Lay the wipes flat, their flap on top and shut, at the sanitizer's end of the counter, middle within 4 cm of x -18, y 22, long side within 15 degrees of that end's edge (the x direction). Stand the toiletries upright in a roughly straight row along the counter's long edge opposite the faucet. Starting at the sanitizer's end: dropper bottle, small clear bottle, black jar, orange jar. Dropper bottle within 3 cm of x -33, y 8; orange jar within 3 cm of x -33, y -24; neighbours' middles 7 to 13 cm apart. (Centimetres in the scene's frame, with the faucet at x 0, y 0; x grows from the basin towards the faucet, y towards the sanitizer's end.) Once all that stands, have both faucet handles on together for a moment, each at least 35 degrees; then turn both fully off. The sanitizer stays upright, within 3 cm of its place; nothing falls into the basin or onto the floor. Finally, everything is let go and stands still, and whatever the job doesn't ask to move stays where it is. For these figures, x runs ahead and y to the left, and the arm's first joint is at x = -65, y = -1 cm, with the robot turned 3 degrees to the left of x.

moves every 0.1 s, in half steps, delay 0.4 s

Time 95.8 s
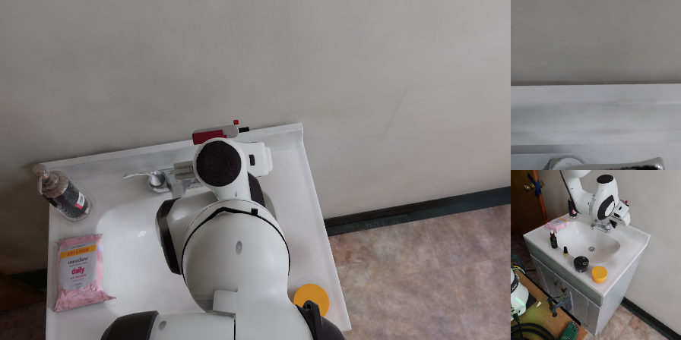C563 R481723365494589545599499515000e495599251

R495498494
R495498488
R495500488
R495500488
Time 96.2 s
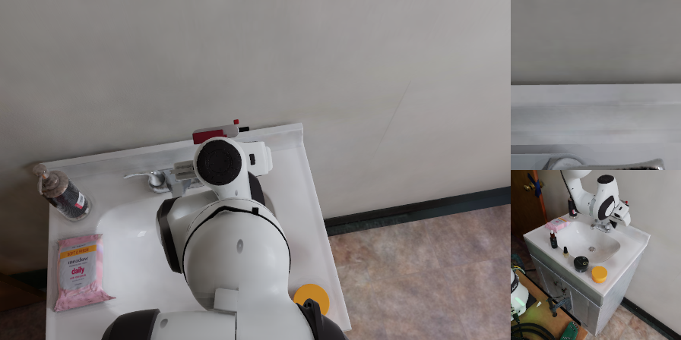C563 R481723365494589545599499515000e495599251

R495500488
R495500488
R495500488
R495500488
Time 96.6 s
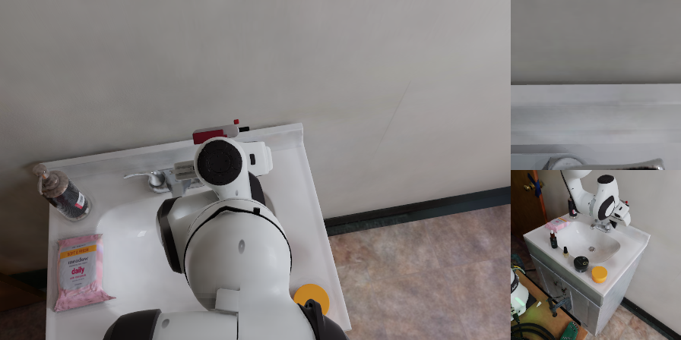C563 R481723365493589545599499515000e496599251

R498500489
R501500489
R503500492
R505498493
R503498495
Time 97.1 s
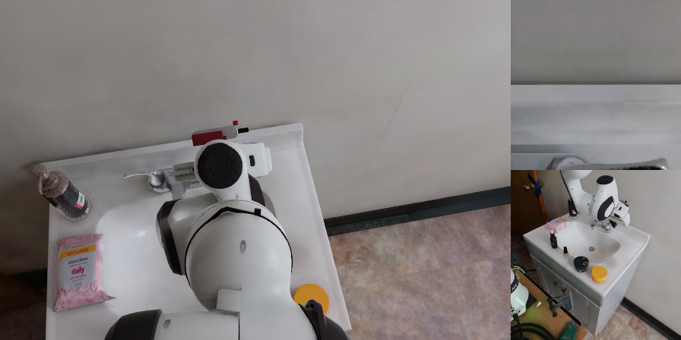C563 R480723365492588547599500517000e496599251

R502498496
hold
hold
hold
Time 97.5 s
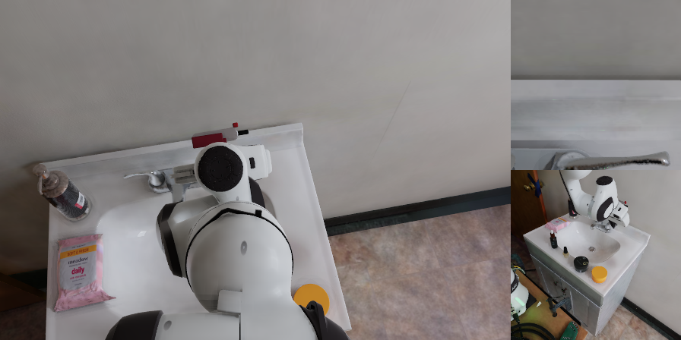C563 R480723364492588546599500517000e496599250

hold
R501480489
R502458477
R493432453494500500500
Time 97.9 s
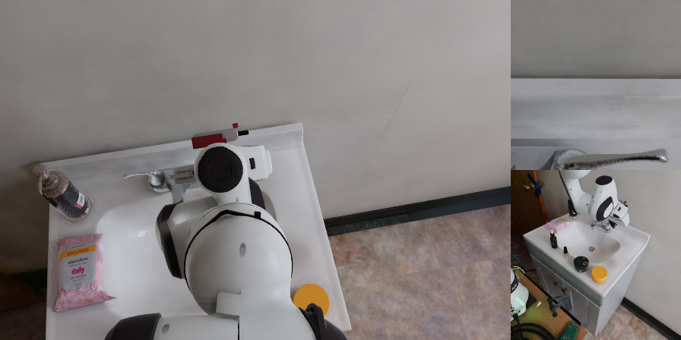C563 R480723364492588546599500517000e496598249

R485414428487500498500
R471404403479500494500
R462400387474500491500
R457400378472500490500
R457400378474500488500
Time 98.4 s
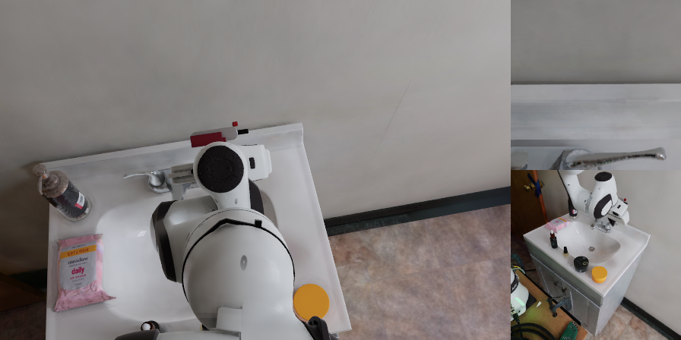C563 R479716360490589546599502516000e494594243

R467412396479500489540
R477424416484500490540
R488450447491500492540
R496470474495500497540
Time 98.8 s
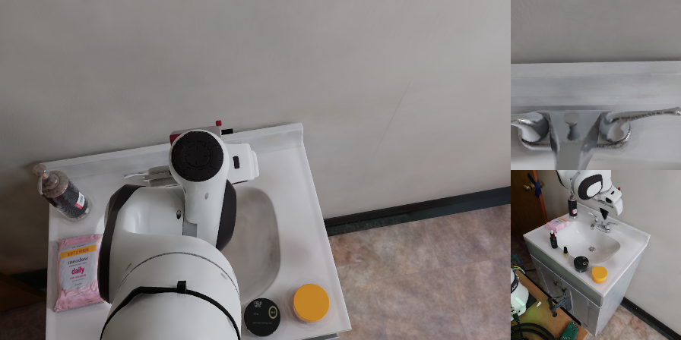C563 R471702345491594532599504517000e483587226

R501486492497500500540
R501494502498500501524
R501494504498500501508
R500492506
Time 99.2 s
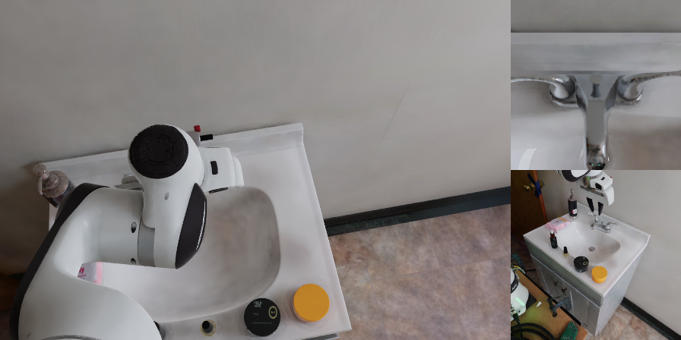C563 R468694334496596526599499517061e472585212

R498492507
R495492507
R495494507
R495496507
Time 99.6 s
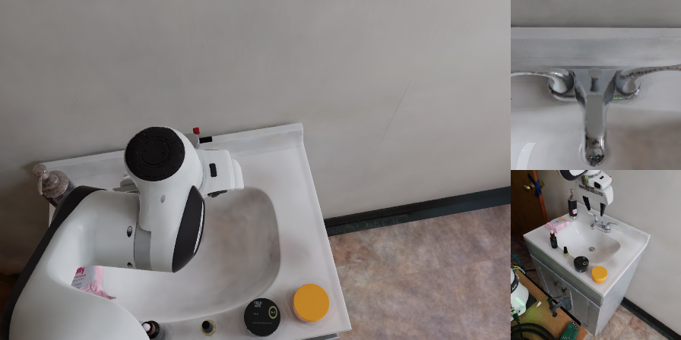C563 R468694333496597526599499517085e470585210

R497498505
hold
hold
R501504502
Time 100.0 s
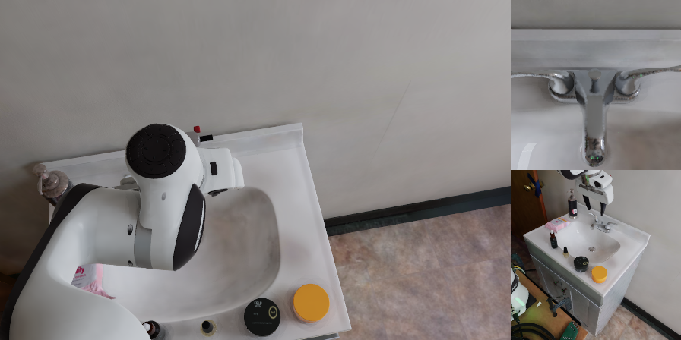C563 R468693334496597526599500517085e471585210

R501504502
hold
hold
hold
hold
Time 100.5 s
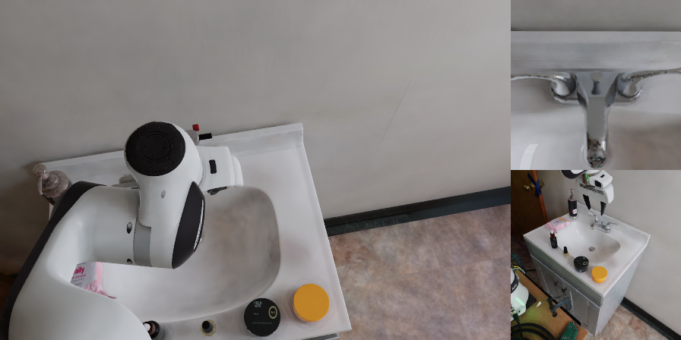C563 R468693334495597525599500517085e471585210

hold
hold
hold
hold
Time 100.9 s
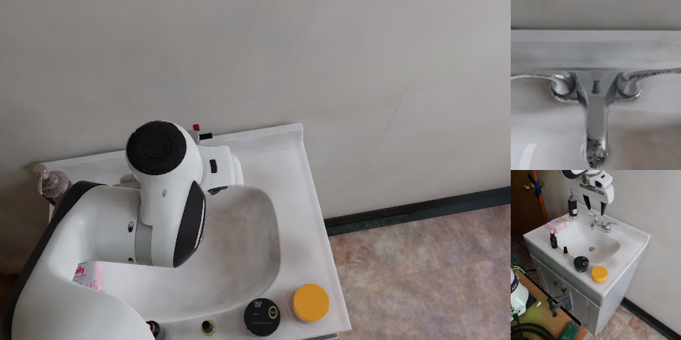C563 R468693334495597525598500517085e471585211

hold
hold
hold
hold
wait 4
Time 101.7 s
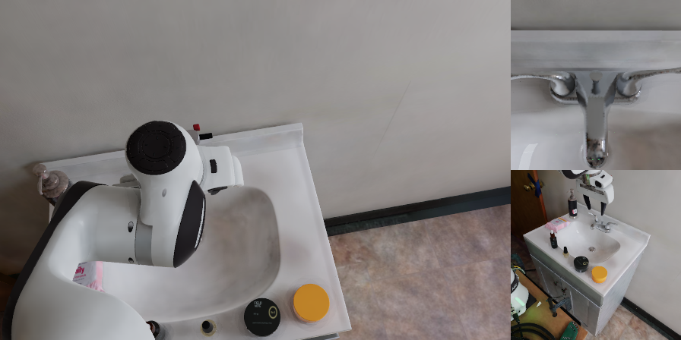C563 R468693334496597525599500517085e471585211

done
